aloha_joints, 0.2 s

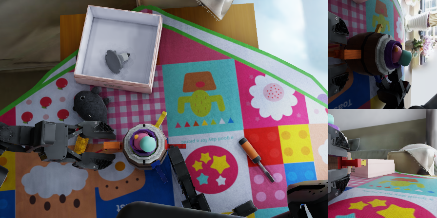R joints -30 -20 113 -93 162 -67 92, 288 -20 57, 96 27 -1, 0 -1 -100, 22. L joints -10 48 -37 -83 17 -16 -65, 313 126 64, -8 -88 -48, -100 9 1, 36. Camera 144 16 1115, 23 -2 -97, -9 -100 0
[-0.176, 0.840, -0.642, -1.456, 0.303, -0.273, -1.126, 0.43, -0.520, -0.345, 1.978, -1.627, 2.824, -1.166, 1.603, 0.27]

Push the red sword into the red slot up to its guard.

[-0.170, 0.877, -0.621, -1.458, 0.337, -0.291, -1.152, 0.43, -0.480, -0.362, 1.978, -1.646, 2.826, -1.179, 1.648, 0.28]
